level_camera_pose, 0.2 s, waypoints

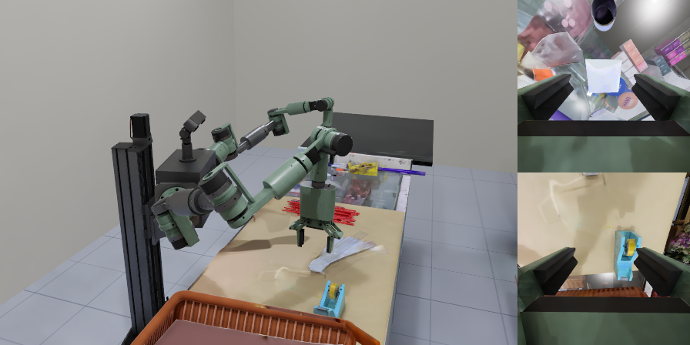R 161 653 1153, 0 100 0, 91 0 -41, 74. L 345 780 2242, -1 100 0, -87 0 -49, 75. Base. Head 0 41. Camera 835, 0 34 94, 100 0 0
R540663538500600500591500459074 L586695811499600500413500451075 B500500500 E500500

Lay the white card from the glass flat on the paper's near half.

R540663538500600500591500459075 L585695810499600500413500451075
